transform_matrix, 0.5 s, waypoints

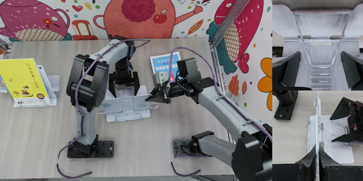R 186 -18 148, -12 95 -29, 99 10 -6, 3. L 231 78 59, -44 -4 -90, 10 -100 0, 82. Camera -23 28 810, 35 0 -94, -2 -100 -1
right matrix: 0.024 0.993 -0.117 0.186 0.292 0.105 0.951 -0.018 0.956 -0.057 -0.288 0.148; gripper: 0.003
left matrix: 0.891 0.099 -0.443 0.231 0.090 -0.995 -0.042 0.078 -0.445 -0.003 -0.896 0.059; gripper: 0.082

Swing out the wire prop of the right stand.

right matrix: 0.022 0.993 -0.120 0.184 0.298 0.108 0.948 -0.017 0.954 -0.057 -0.293 0.147; gripper: 0.000
left matrix: 0.944 0.094 -0.316 0.278 0.091 -0.996 -0.024 0.082 -0.317 -0.006 -0.948 0.084
